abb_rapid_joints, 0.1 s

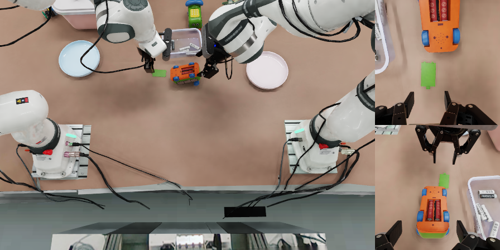R joints 39 7 21 -141 94 165 -122, 276 -58 122, 0 60 -80, 100 1 0, 89. L joints 17 30 -65 -135 41 139 14, 309 134 83, -1 0 -100, -100 7 1, 54. Camera -242 -14 1030, 28 0 -96, -2 -100 -1
T_ROB_R: MoveAbsJ [38.6,7.3,21.2,-141.1,93.5,164.7,-121.7], vmax, fine, tool0;
T_ROB_R: g_MoveTo 88.5;
T_ROB_L: MoveAbsJ [16.9,29.5,-65.2,-134.6,41.4,138.9,13.6], vmax, fine, tool0;
T_ROB_L: g_MoveTo 54.4;

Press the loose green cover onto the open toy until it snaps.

T_ROB_R: MoveAbsJ [34.7,8.1,19.7,-143.3,114.6,156.3,-146.7], vmax, fine, tool0;
T_ROB_R: g_MoveTo 89.0;
T_ROB_L: MoveAbsJ [16.3,29.8,-64.7,-133.8,42.3,138.7,13.4], vmax, fine, tool0;
T_ROB_L: g_MoveTo 53.5;
